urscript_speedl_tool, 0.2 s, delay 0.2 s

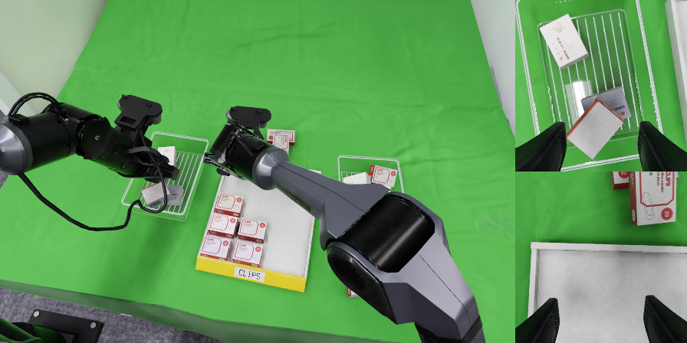R -13 616 386, 9 90 42, 99 -3 -16, 57. L -201 562 349, 14 94 32, 93 -1 -37, 48. Camera 689, 0 85 52, 100 0 0

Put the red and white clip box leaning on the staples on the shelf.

speedl(in_tool([0.045, 0.048, 0.024, 0.03, -0.05, -0.03]), a=5) # right
rq_move(108) # right
speedl(in_tool([0.000, 0.000, 0.000, 0.00, 0.00, 0.00]), a=5) # left
rq_move(129) # left
